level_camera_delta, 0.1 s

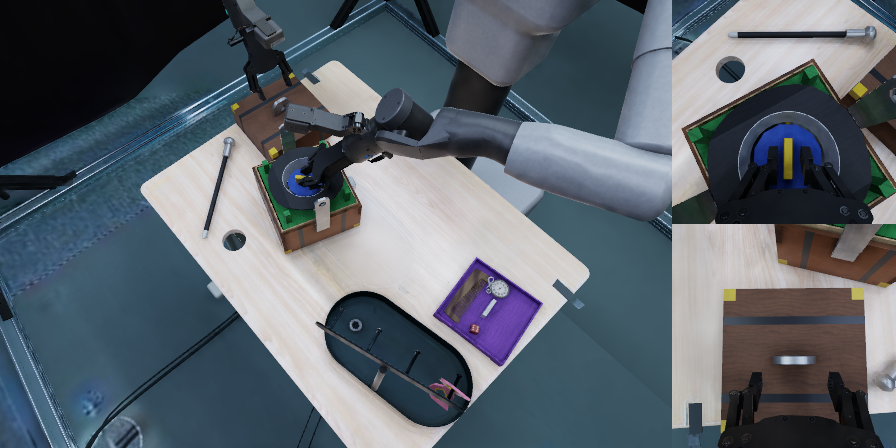R -133 760 713, 30 87 -40, -80 0 -61, 61. L -59 755 479, -65 76 7, 12 1 99, 21. Camera 879, 0 90 45, 100 0 0

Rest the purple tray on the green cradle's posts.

R500500500500500500501 L502489500500500499501
